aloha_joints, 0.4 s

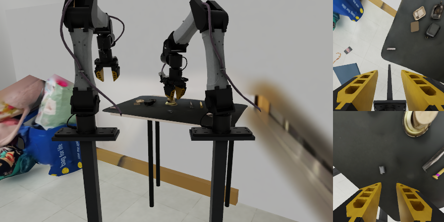R joints 26 103 72 -54 1 -5, 308 -81 70, 9 3 -100, 52 -85 3, 30. L joints -1 93 79 -64 1 0, 337 223 152, 21 -1 -98, -2 -100 0, 46. Camera -806 -43 312, 96 0 -27, 0 -100 0
[-0.023, 1.628, 1.382, -1.119, 0.011, 0.002, 0.49, 0.458, 1.793, 1.261, -0.947, 0.024, -0.089, 0.31]

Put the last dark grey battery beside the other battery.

[0.017, 1.540, 1.332, -1.123, 0.010, 0.057, 0.50, 0.492, 1.856, 1.302, -0.941, 0.018, -0.064, 0.30]
